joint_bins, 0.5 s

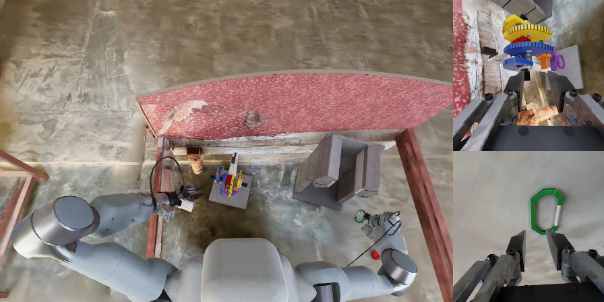R joints -53 24 -19 43 -79 25 0, 299 -758 51, 28 -22 -93, 62 78 0, 28. L joints 87 59 -13 -134 -28 -24 -22, 351 127 465, 38 -66 -65, -72 24 -66, 30. Camera 53 30 1549, 40 -1 -91, -1 -100 0

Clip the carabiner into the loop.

146 147 121 94 112 131 142 63 128 128 128 128 128 128 128 77
